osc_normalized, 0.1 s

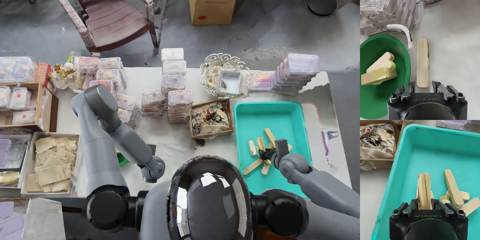R 284 -356 131, 44 5 -90, 18 -98 4, 29. L 275 244 30, 36 33 -87, -4 -93 -36, 38. Camera -19 49 1329, 35 -1 -94, 0 -100 1

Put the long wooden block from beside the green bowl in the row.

[0.036, 0.102, 0.014, 0.006, 0.014, -0.008, 1.00, 0.004, 0.001, -0.013, 0.000, 0.000, 0.000, 0.25]
